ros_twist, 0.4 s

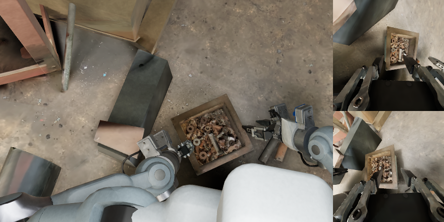R 359 -52 161, 23 58 -78, 52 -75 -41, 55. L 248 139 181, 42 -18 -89, 56 -71 41, 54. Camera -2 139 1686, 23 4 -97, 19 -98 0

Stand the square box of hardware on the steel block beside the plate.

right_twist: {linear: {x: 0.006, y: 0.025, z: -0.025}, angular: {x: 0.04, y: 0.06, z: 0.05}}
right_gripper: {position: 0.054}
left_twist: {linear: {x: 0.005, y: -0.016, z: -0.046}, angular: {x: 0.00, y: -0.04, z: -0.09}}
left_gripper: {position: 0.053}
